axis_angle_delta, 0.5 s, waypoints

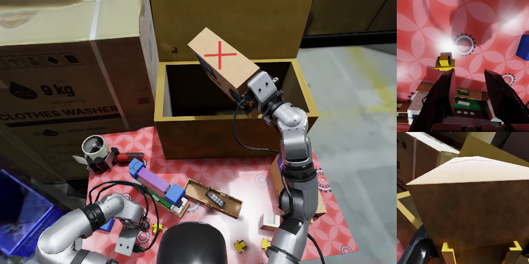R 461 -114 443, 84 53 -11, 52 -75 41, 72. L 176 193 82, 1 7 -100, 27 96 7, 38. Camera 3 0 899, 55 1 -83, 0 -100 0

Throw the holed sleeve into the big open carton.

right position: -0.3 -0.4 1.3; rotation: 0.12 -0.99 -0.10 2.0; gripper: 3.1
left rotation: -0.15 0.92 -0.37 0.1; gripper: 3.9
